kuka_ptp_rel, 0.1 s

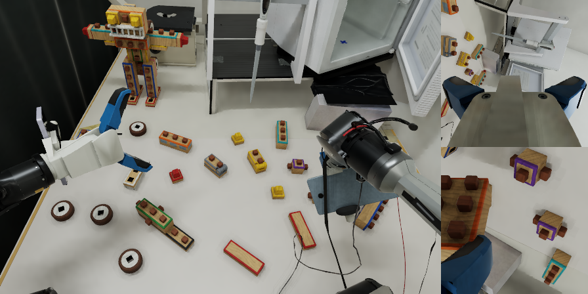R joints 19 66 -51 -34 64 -16, 307 -339 162, 44 -43 -79, 0 88 -47, 59. L joints 15 65 -27 84 -61 -27, 313 109 252, 69 -72 -10, 29 15 94, 90. Camera -136 -16 705, 66 -5 -75, -3 -100 5

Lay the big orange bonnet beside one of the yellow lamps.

R: PTP_REL {A1 1.50, A2 0.23, A3 0.82, A4 -1.71, A5 0.05, A6 -1.38}
R: GRIP(18.5)
L: GRIP(90.3)
